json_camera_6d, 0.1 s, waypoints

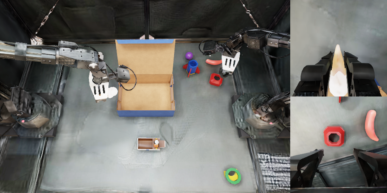R 351 -118 878, 3 43 90, 33 -85 40, 60. L -181 -6 795, -7 48 88, -23 -86 45, 18. Camera 828, -2 -43 -90
{"right": {"position": [0.351, -0.118, 0.878], "rotation": [-0.944, -0.284, 0.167, 0.328, -0.855, 0.402], "gripper": 0.060}, "left": {"position": [-0.181, -0.006, 0.795], "rotation": [-0.972, 0.167, -0.167, -0.226, -0.863, 0.452], "gripper": 0.018}}

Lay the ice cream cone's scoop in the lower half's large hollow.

{"right": {"position": [0.350, -0.117, 0.878], "rotation": [-0.946, -0.280, 0.163, 0.323, -0.857, 0.402], "gripper": 0.060}, "left": {"position": [-0.151, 0.021, 0.781], "rotation": [-0.983, 0.097, -0.157, -0.159, -0.876, 0.454], "gripper": 0.005}}
